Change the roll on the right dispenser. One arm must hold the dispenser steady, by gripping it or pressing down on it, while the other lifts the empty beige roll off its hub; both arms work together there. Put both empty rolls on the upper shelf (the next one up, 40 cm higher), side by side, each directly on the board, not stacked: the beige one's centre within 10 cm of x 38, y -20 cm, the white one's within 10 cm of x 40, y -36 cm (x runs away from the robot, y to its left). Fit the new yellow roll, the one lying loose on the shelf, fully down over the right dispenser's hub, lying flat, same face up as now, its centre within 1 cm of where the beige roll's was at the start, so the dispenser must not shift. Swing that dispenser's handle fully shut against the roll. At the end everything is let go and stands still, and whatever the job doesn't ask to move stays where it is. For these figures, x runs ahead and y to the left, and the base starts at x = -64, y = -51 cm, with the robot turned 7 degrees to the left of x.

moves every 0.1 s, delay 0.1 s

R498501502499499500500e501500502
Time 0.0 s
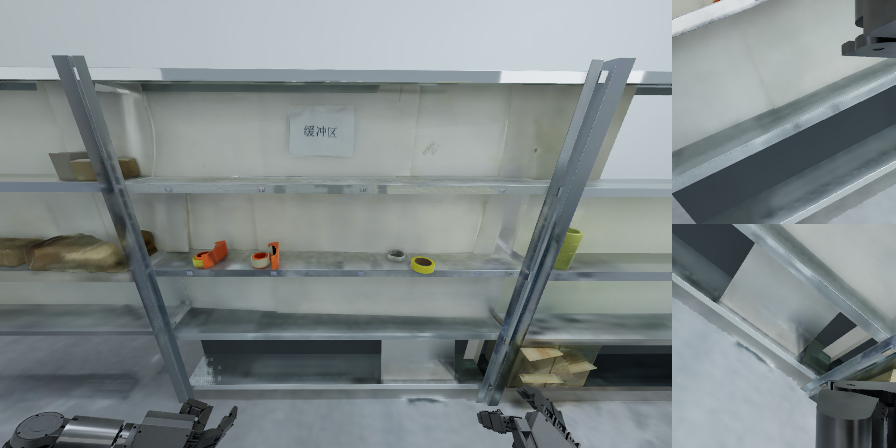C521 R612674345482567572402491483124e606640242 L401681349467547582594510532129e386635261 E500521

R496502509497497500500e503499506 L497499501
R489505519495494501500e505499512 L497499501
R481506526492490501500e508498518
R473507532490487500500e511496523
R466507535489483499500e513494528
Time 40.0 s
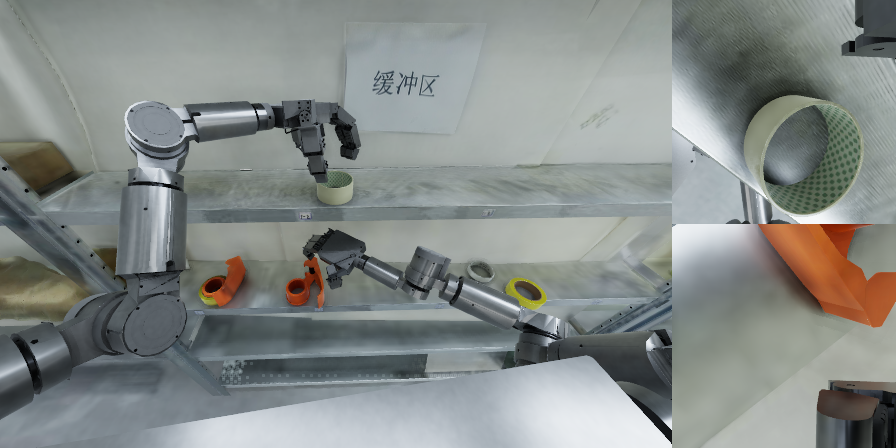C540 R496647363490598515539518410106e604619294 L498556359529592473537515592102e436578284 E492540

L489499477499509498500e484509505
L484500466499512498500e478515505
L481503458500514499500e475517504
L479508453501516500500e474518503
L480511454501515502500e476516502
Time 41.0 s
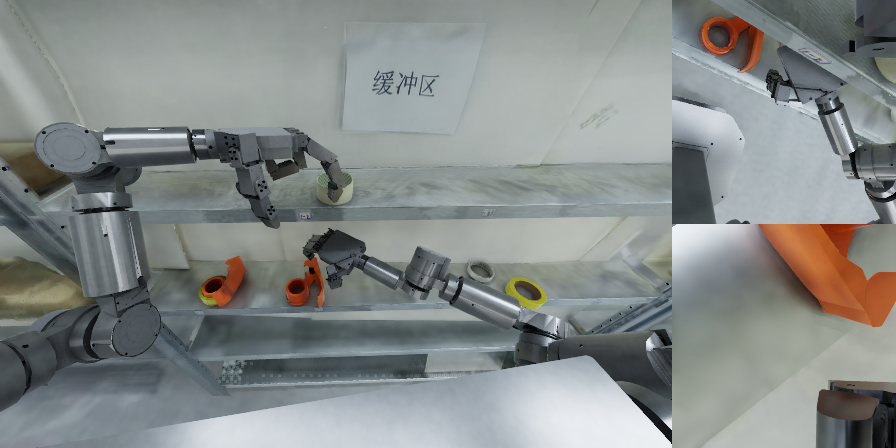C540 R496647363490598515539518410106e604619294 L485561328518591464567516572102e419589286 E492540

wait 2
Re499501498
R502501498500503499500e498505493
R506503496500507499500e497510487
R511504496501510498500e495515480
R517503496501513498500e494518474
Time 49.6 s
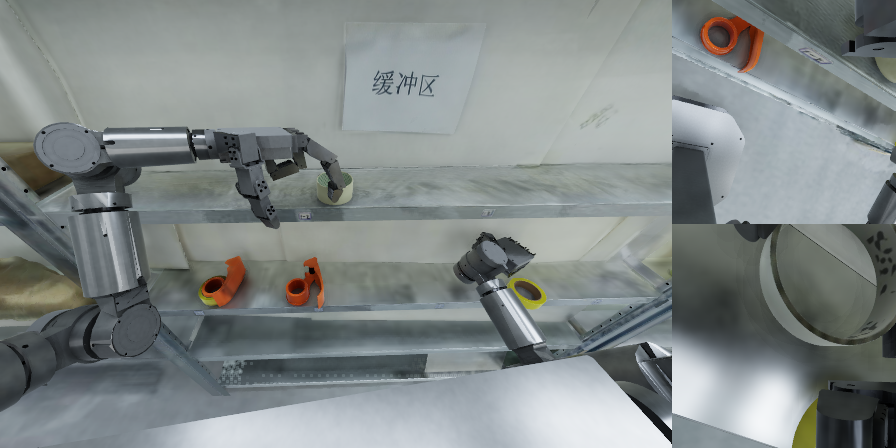C540 R638659377492596527401490506072e598628277 L484561328518591464567516572103e419589286 E492540

R504495497502492492500e515508482
R503494495503487489500e522511473
R496493493503483488500e528511465
R485495489502479487500e533509460
R472498484501474488500e537505454
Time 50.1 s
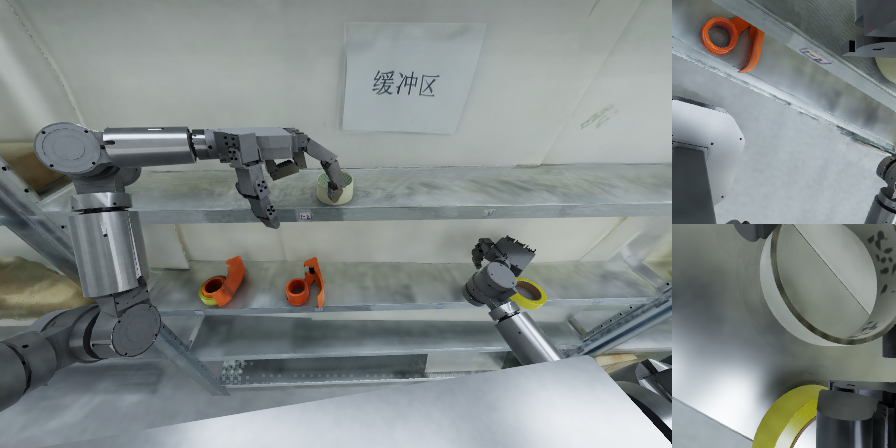C540 R637656375501595531402506483072e608632264 L484561328518591464567516572103e419589286 E492540

R458503476499471489500e539500451
R444508466497469491500e539494450
R435512456495467495500e538488451
R430514445494467499500e538483453
R430513436492469502500e535478458
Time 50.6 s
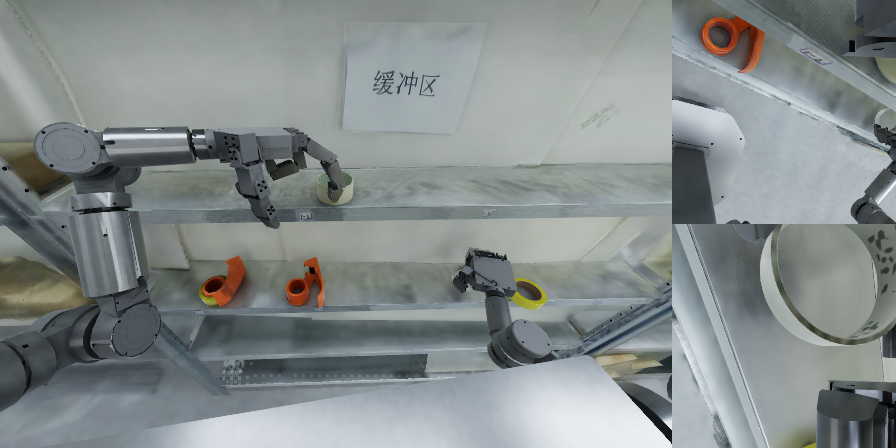C540 R608659358497596528428517433072e628630239 L484561328518591464567516572103e419589286 E492540

R434510431491472504500e532476463
R441505432491475506500e528475470
R450501435491478507500e524476475
R461498445492483507500e518479481
R473497459494488505500e513485488
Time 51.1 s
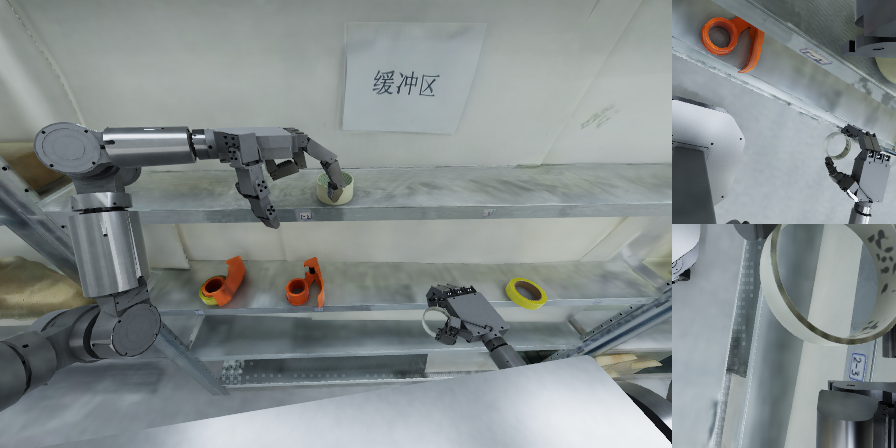C540 R576662323478597507467499406072e643619222 L484561328518591464567516572103e419589286 E492540

R485497477496494503500e508491494
R495498492e503497498
R499500498
hold
hold
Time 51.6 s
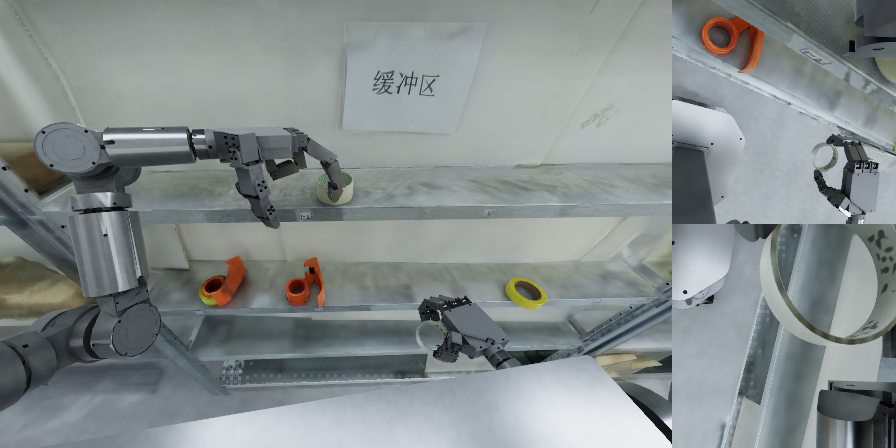C540 R571660315474596501474494404072e646616219 L484561328518591464567516572103e419589286 E492540

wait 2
R497498500501499500500e501500501
R491495503501496502500e501501506
R483491508502493504500e502504513
R475487511503491505500e503506521
R468482512504488506500e503507528
R463477513505485507500e504506533
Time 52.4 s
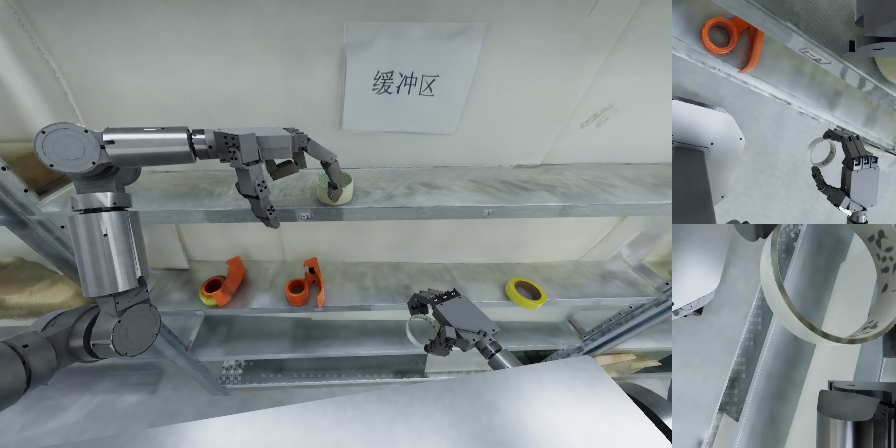C540 R562656318468595501486496401072e647617226 L484561328518591464567516572103e419589286 E492540

R461474512505482507500e504504538
R460470510506480507500e505501543
R461467506506479506500e505498547
R464465504505477504500e506493551
R468463500505476503500e506488552
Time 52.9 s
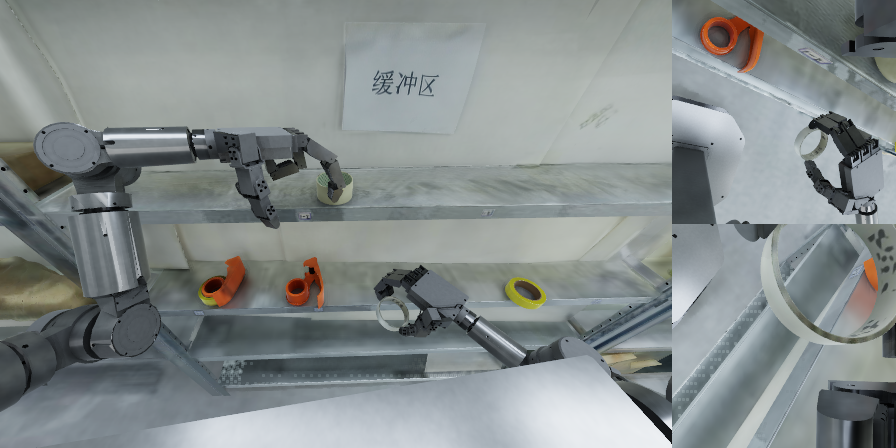C540 R541640323456590495523506403072e650618248 L484561328518591464567516572103e419589286 E492540

R474463496504476502500e506482551
R482462495504476500500e506475550
R489462492504477498500e506470548
R496464490504478496500e507464544
R504465490504479494500e507459540
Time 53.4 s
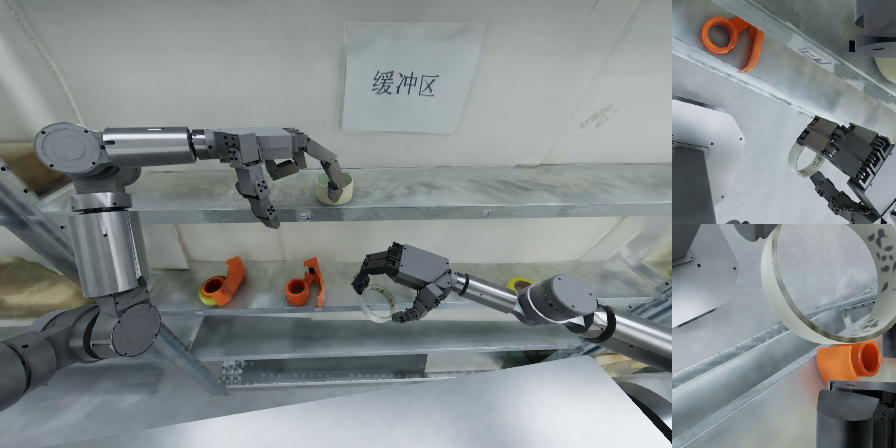C540 R530621319461590481563511423072e653606275 L484561328518591464567516572103e419589286 E492540

R510461487500480493500e507455534
R517462489502482491500e507453527
R522462489502484491500e508452520
R525461487501486491500e508451513
R527460485501488490500e508452507
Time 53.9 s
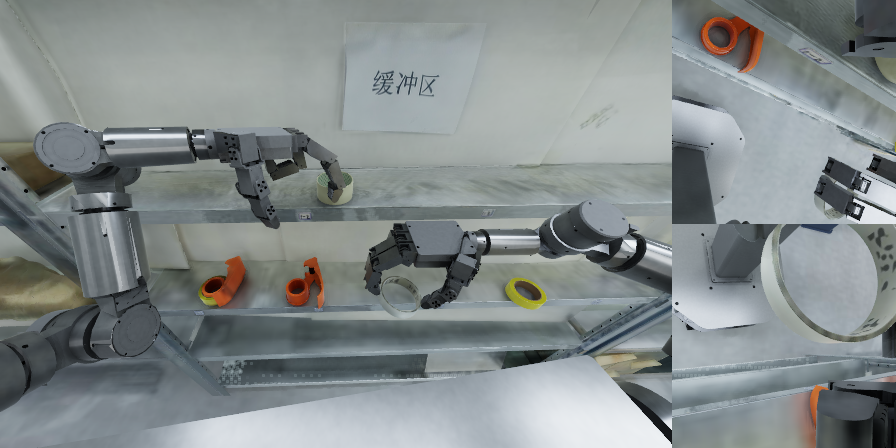C540 R538601312483595473586501450072e657582290 L484561328518591464567516572103e419589286 E492540

R529461484501490490500e508455501
R530463484502491491500e508458496
R529465483501493492500e507462492
R527467482501494493500e507466490
R525471483501495493500e506472489
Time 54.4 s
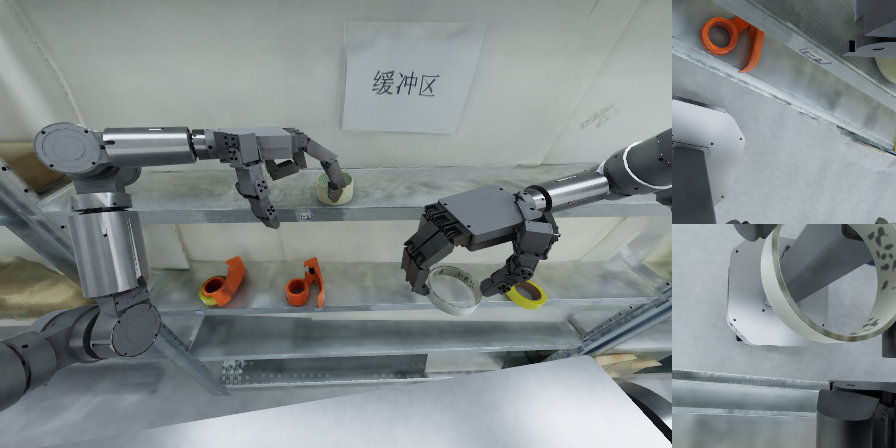C540 R553581303504596472593486465072e661559289 L484561328518591464567516572103e419589286 E492540

R523474483501496494500e505476488
R519478485501497495500e505481488
R515483488501498496500e504486490
R511488491501498498500e503490492
R506494494e502495495
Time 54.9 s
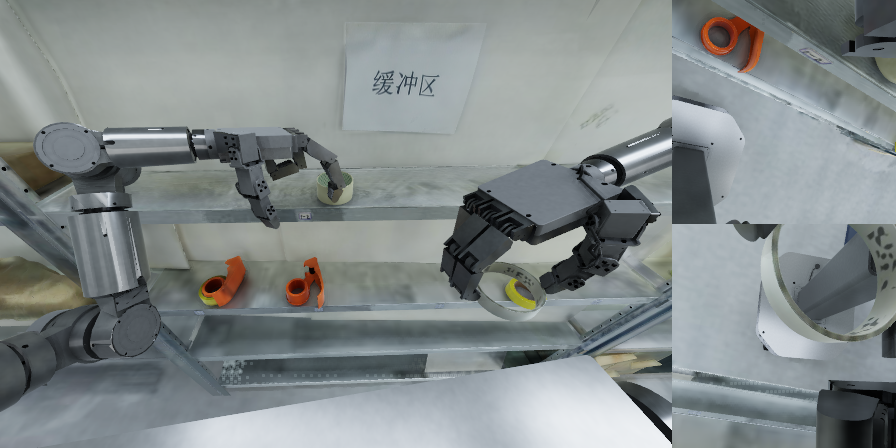C540 R564569295515595474593477471072e663549284 L484561328518591464567516572103e419589286 E492540

R502498498e501498498
hold
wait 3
R499499507501501500500e498501503
R496496526504503501500e493506513
R491492549507506503500e486513524
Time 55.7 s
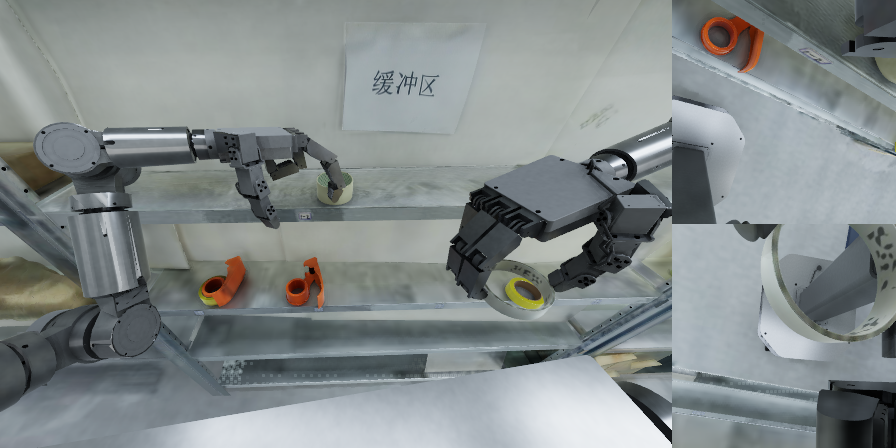C540 R564568297515596475593477470072e662548285 L485561328518591464567516572103e419589286 E492540

R486488567508509504500e478518533
R482486578507511506500e469521539
R479485583505512507500e462523540
R478489579501513506500e456522538
R477495572497513506500e453521534
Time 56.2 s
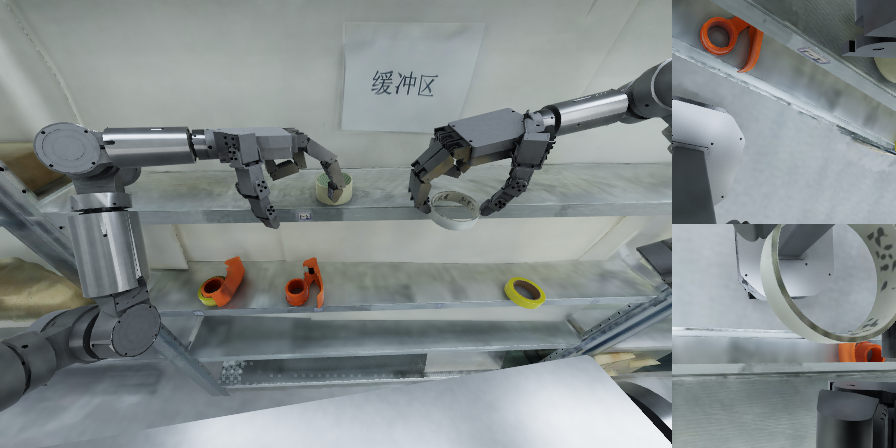C540 R556561336502599484586490450072e648558303 L484561328518591464567516572103e419589286 E492540

R476503560494511505500e454518527
R477509545492509503500e458515521
R481510530493506502500e466511514
R488507516496503501500e481506507
R495503505e493501503
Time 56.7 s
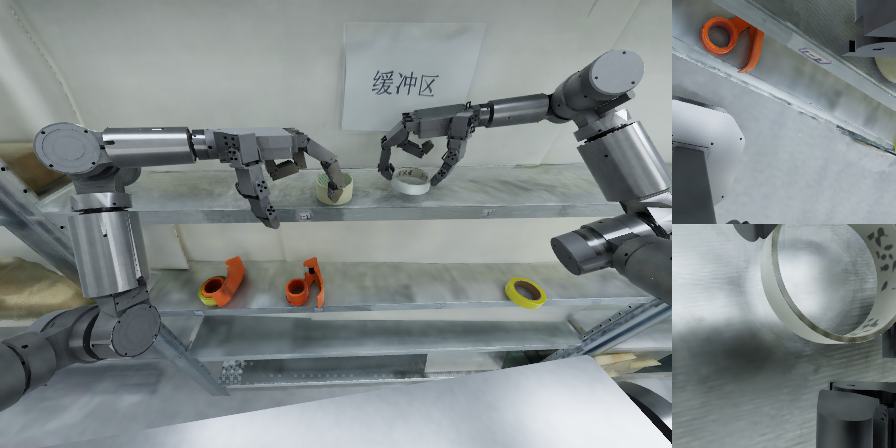C540 R546563362492596474577489437072e628566315 L484561328518591464567516572103e419589286 E492540

hold
hold
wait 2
R500505500
R500511500
R500507500
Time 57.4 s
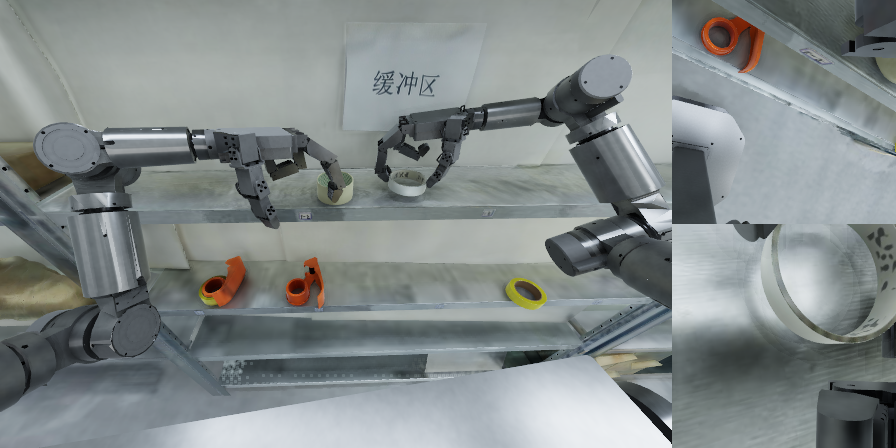C540 R545566363492596473577489437072e626567315 L484561328518591464567516572103e419589286 E492540

R500504500
R500506500
R500505500500500500529
R500502500500500500529
R500500501500500500519
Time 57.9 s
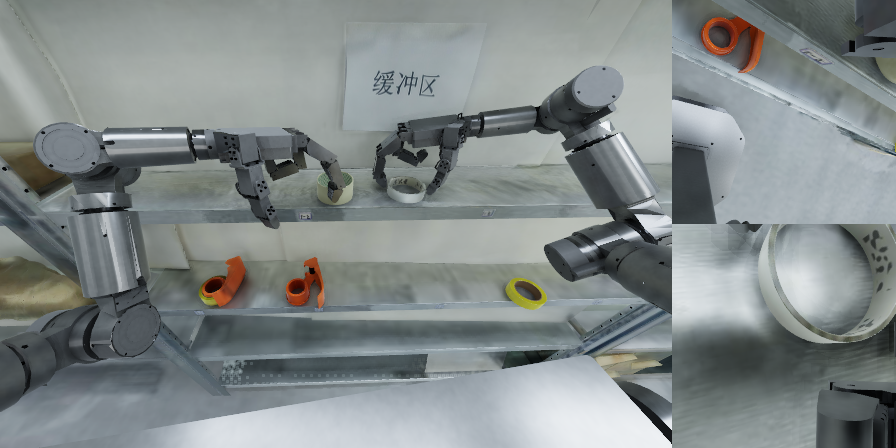C540 R545568363492596473577489437088e627570315 L484561328518591464567516572103e419589286 E492540

R500500501500500500511
R500499500500500500506
R500498500
R500492500500500500508
R500487500500500500508
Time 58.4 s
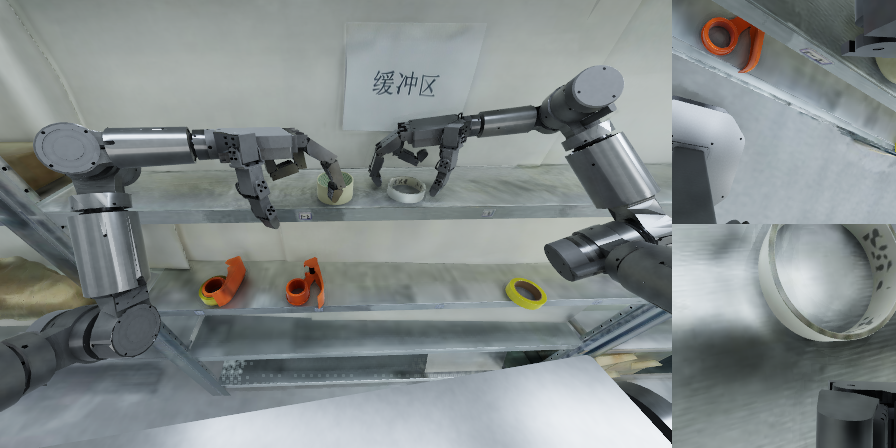C540 R545568363492596473576489436104e627569315 L484561328518591464567516572103e419589286 E492540

R500491500
R500491500500500500508
R500488500500500500508
R500492500
R500491501500500500508
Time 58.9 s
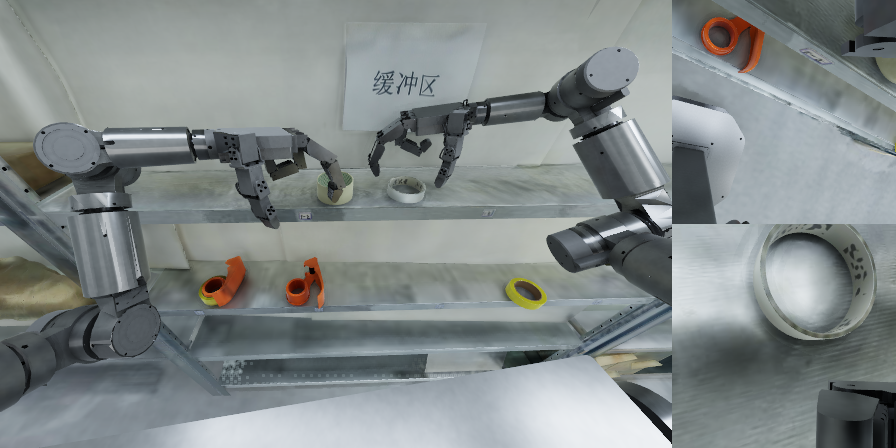C540 R545562363491596474576489436115e626565316 L484561328518591464567516572103e419589286 E492540

R500487500500500500507
R500491500
R500498500
hold
hold
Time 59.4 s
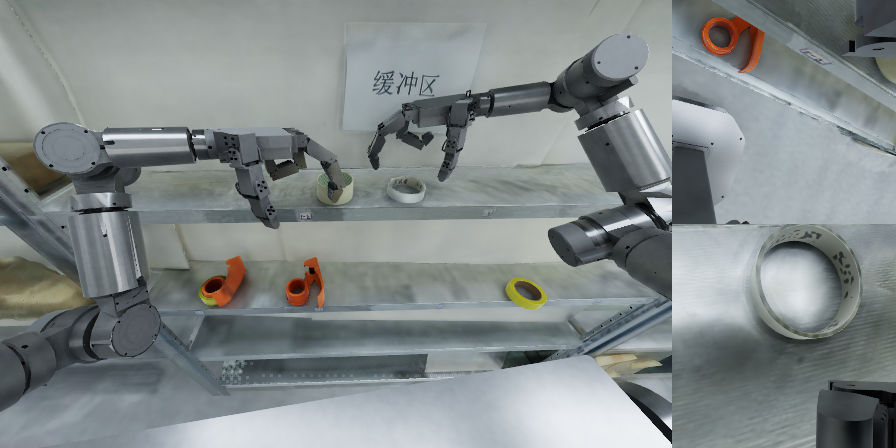C540 R545559363492596474576489436120e626563315 L484561328518591464567516572103e419589286 E492540

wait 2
R503500498501499501500e504502499
R512500490503498503500e516508493
R521501479505496505500e531515486
R527503467508493506500e541517478
R529506453508492505500e547516470
R525509442507491503500e548511465
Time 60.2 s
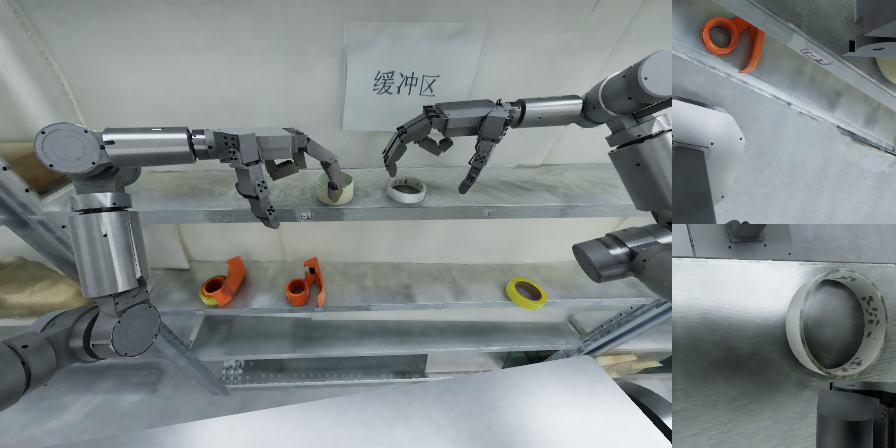C540 R554559351486597483582501443120e639568308 L484561328518591464567516572103e419589286 E492540

R519511437506489501500e542504464
R513512437504489499500e534497467
R507510448502491498500e525494474
R503507468500494498500e514494485
R502503488e505497494
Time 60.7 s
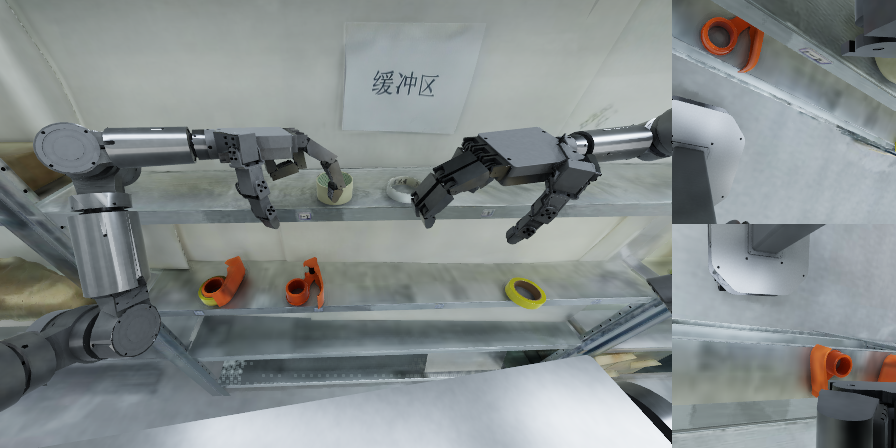C540 R562564321488599489591506459120e657570293 L485561328518591464567516572103e419589286 E492540

hold
hold
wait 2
R501505500501500499500e499505500
R505520501503498498500e495519501
R511539502505496496500e491536499
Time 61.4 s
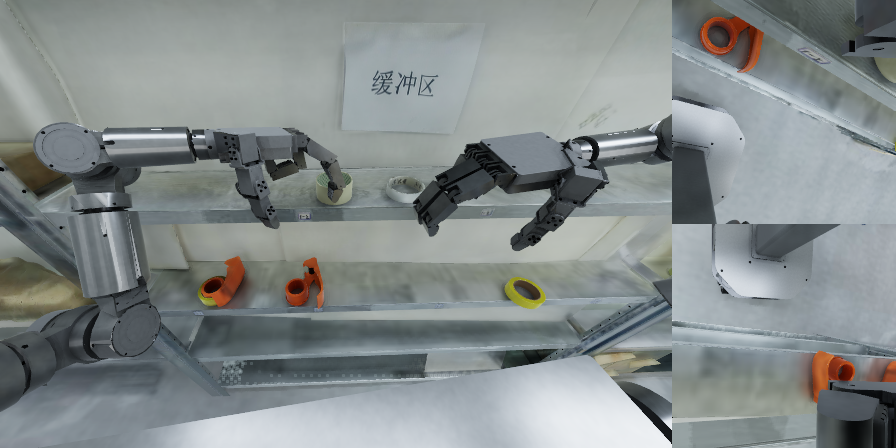C540 R562567320490599489592505460121e658572291 L484561328518591464567516572103e419589286 E492540

R518555502506497494500e487549494
R525567502505499493500e484558485
R530574501503503492500e482560476
R534575496500506491500e482557468
R535570491498507490500e483547465
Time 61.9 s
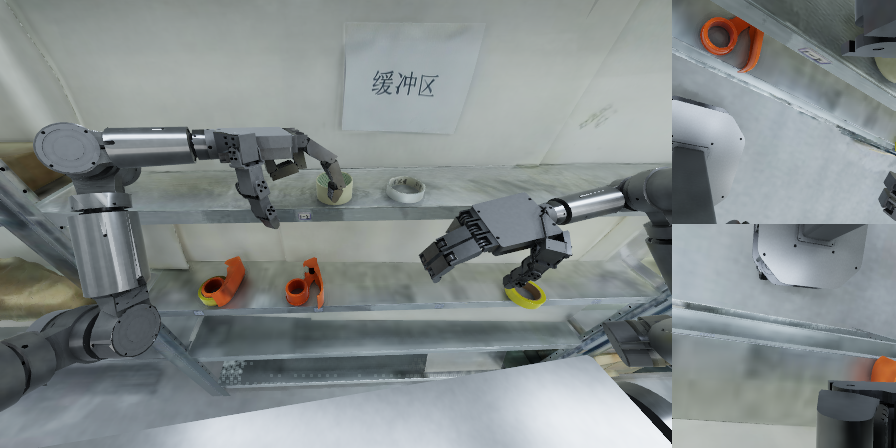C540 R575600320503600498592497461121e651598284 L484561328518591464567516572103e419589286 E492540

R529556488497506491500e486534470
R518534491497504495500e492519480
R507512496e497506492
R502502499
hold
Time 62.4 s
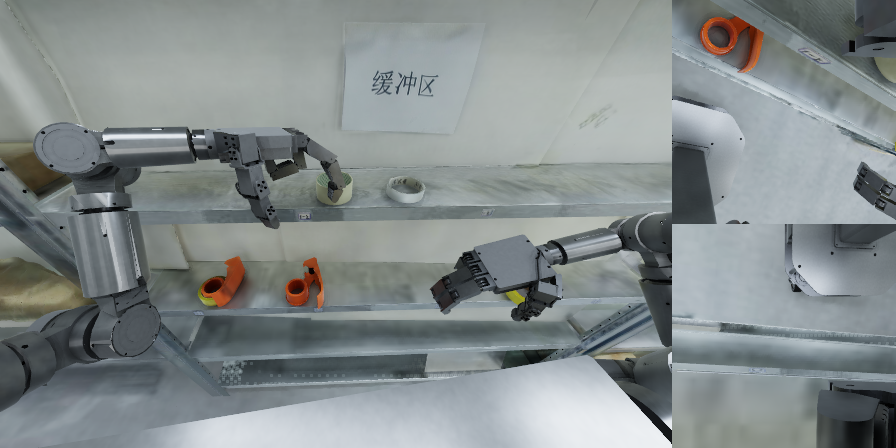C540 R586620316513599494588486455121e646612272 L484561328518591464567516572103e419589286 E492540

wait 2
R501501504500502501500e501499498
R505503514499507504500e505499492
R512508528498514508500e509498485
R524515541499521509500e513497479
R540522551500528508500e515494475
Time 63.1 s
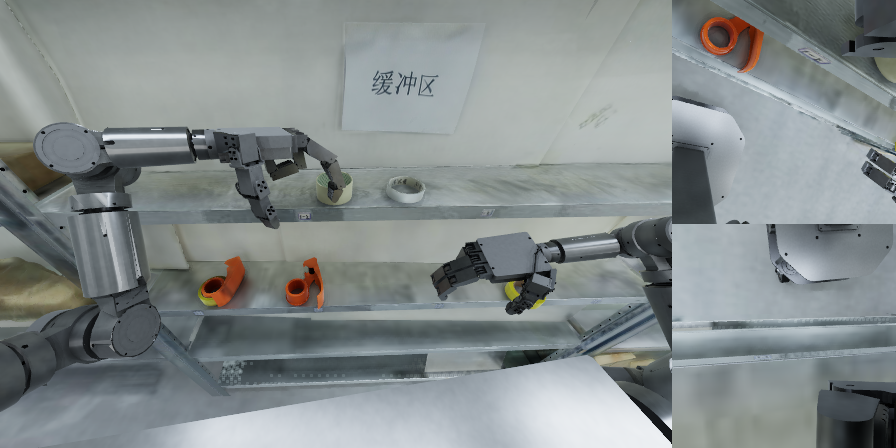C540 R590623326503600493581493441121e648612268 L484561328518591464567516572103e419589286 E492540

R560531554501533505500e516492473
R581538552502535500500e516489474
R596540543502535495500e515487477
R602538529501533492500e513487479
R596533515501529490500e511488483
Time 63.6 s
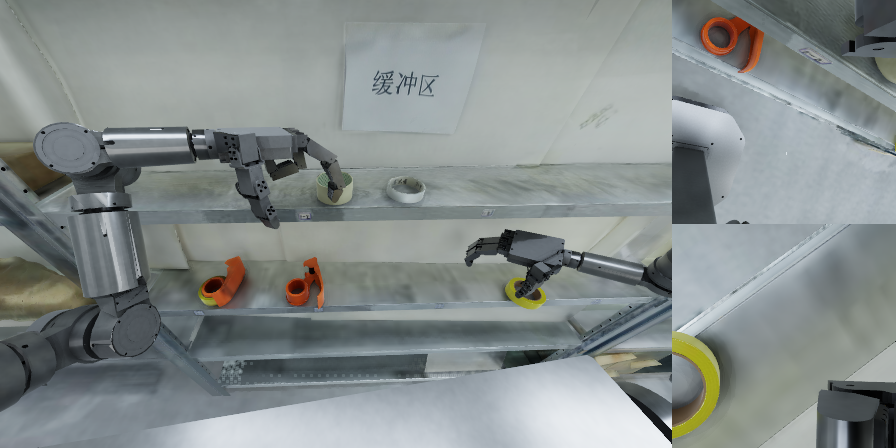C540 R631642352500600498531498405121e656607255 L484561328518591464567516572103e419589286 E492540

R578524506500522491500e508490488
R547514500499512494500e505493494
R517504499500504498500e502497498
R503500500
hold
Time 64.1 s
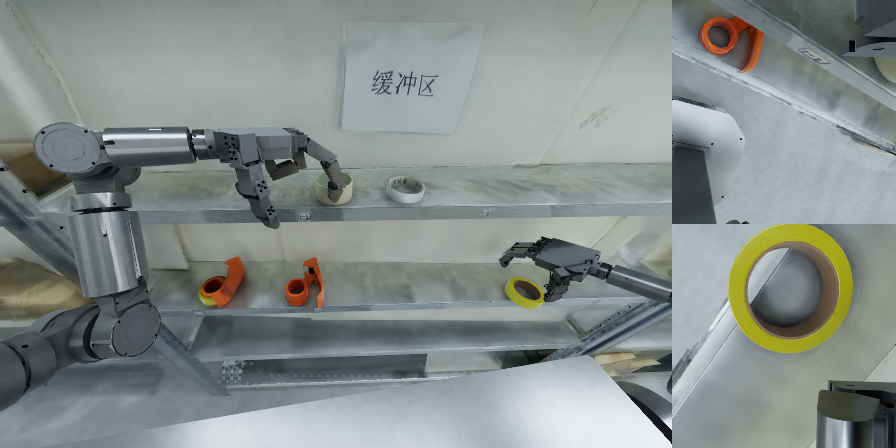C540 R659650355510599497504497400121e659603250 L484561328518591464567516572103e419589286 E492540

hold
hold
R504504500
R508509500
R505506500
R505505500
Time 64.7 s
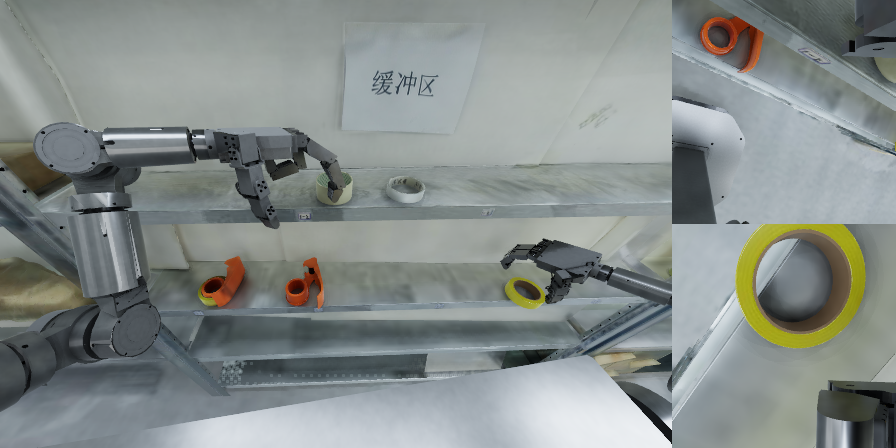C540 R661653355511599497504497400121e659604251 L484561328518591464567516572103e419589286 E492540

R508508501
R505506501
R505506500
R508509500
R504506500
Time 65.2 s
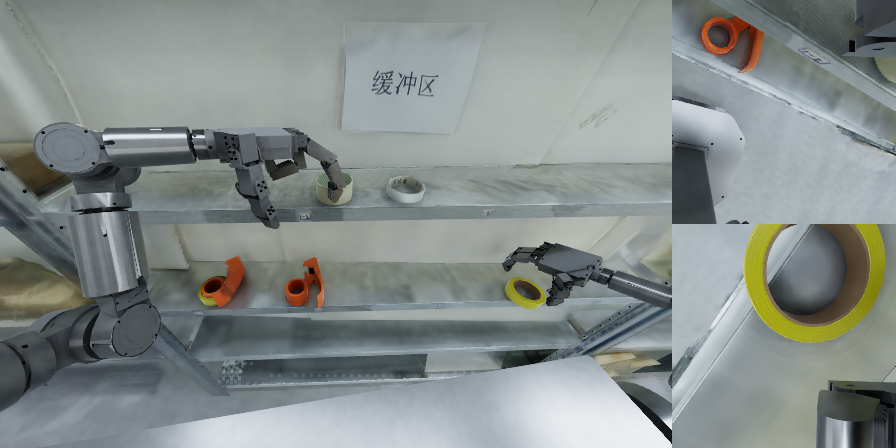C540 R664656355511599497504497400121e658604254 L484561328518591464567516572103e419589286 E492540

R502506501
R504510501
R503512500
R500513500
R499507500
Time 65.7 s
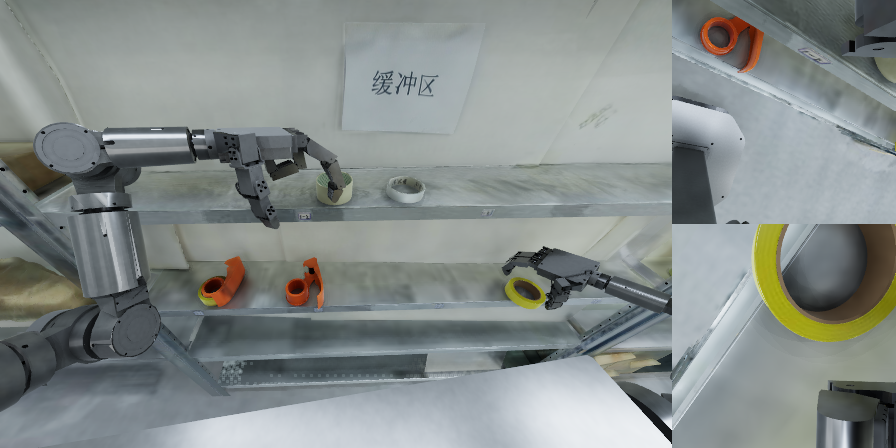C540 R666662355510599498504497400121e657605257 L484561328518591464567516572103e419589286 E492540

R500506500
R500510500
R500509500500500500496
R500506500
R500503500500500500470
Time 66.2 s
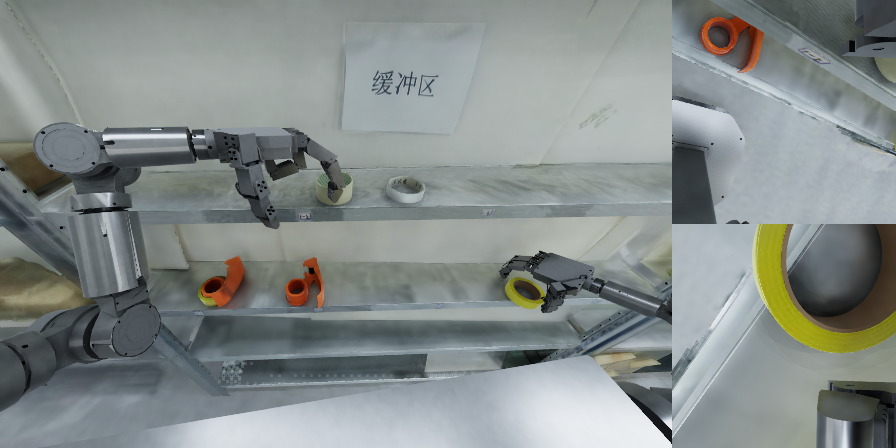C540 R666666355510599498504497400119e656606259 L484561328518591464567516572103e419589286 E492540

R500501500500500500473
R500501500500500500505
R500501500500500500506
R500499500500500500505
R500499500500500500506
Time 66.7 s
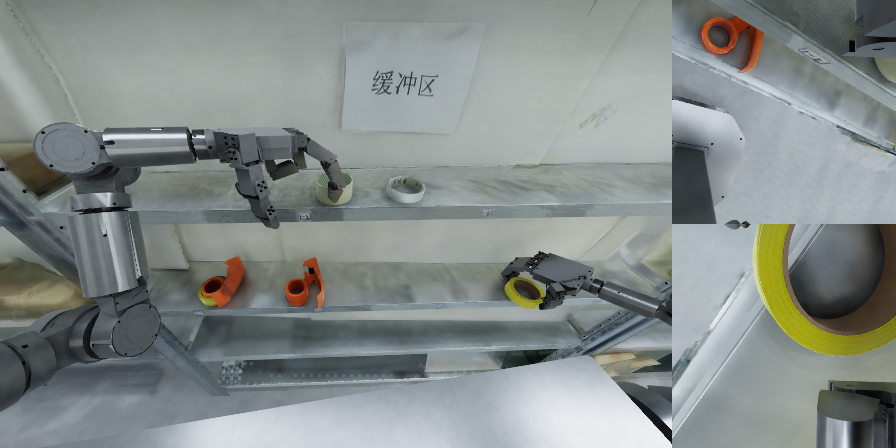C540 R666667355510599498504498400095e656606260 L484561328518591464567516572103e419589286 E492540

R500494500499500500506
R500487500500500500505
R500492500500500500505
R500492500500500500506
R500487500500500500506
R500491500500500500506
